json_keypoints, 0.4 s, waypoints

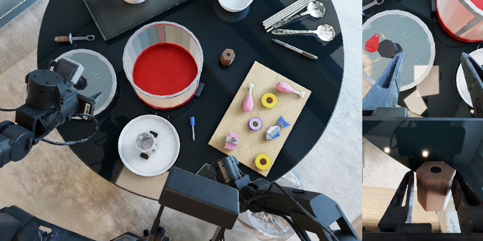R 230 -120 18, 0 1 -100, 93 -38 0, 38. L 352 298 202, 64 -6 -76, -9 -100 0, 64. Camera 239 19 960, 15 6 -99, 34 -94 0
{"right": {"points": [229.9, -121.0, 138.2, 202.9, -109.3, 18.2, 257.1, -131.3, 18.1]}, "left": {"points": [274.4, 305.5, 293.4, 347.8, 256.4, 201.9, 355.3, 340.5, 201.8]}}

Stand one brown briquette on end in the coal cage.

{"right": {"points": [230.4, -118.1, 178.8, 214.4, -105.6, 59.2, 246.6, -117.9, 58.6]}, "left": {"points": [274.5, 305.9, 293.5, 347.9, 256.3, 202.0, 355.5, 341.1, 201.8]}}
